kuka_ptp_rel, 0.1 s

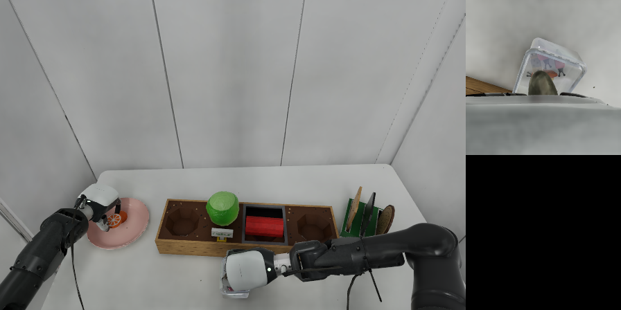R joints -68 -38 101 -13 -66 3 -9, 371 23 71, 30 12 -95, -36 93 0, 38, tips -61 123 174, -54 183 167, -41 122 106, -58 127 97, -85 124 93. L joints -39 57 -39 19 37 -4 -28, 540 411 85, 3 13 -99, 97 -25 0, 50, tips -5 118 188, -5 187 182, 5 124 115, 24 129 113, 45 130 116. Camera 13 36 834, 74 -1 -68, -2 -100 -1

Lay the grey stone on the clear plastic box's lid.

R: PTP_REL {A1 0.02, A2 -0.02, A3 -0.08, A4 -0.27, A5 0.19, A6 0.34, A7 0.42}
R: GRIP(55.2)
L: PTP_REL {A1 1.17, A2 0.50, A3 1.47, A4 -1.23, A5 -2.73, A6 0.56, A7 0.24}
L: GRIP(0.0)
